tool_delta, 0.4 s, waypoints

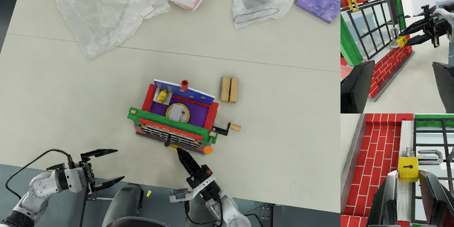R 25 752 87, -60 8 80, -7 -100 4, 21. L -129 720 54, 96 3 27, 26 23 -94, 60. Camera 837, 0 97 24, 100 0 0

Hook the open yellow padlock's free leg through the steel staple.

R497498499501499502479 L500500500500500500499
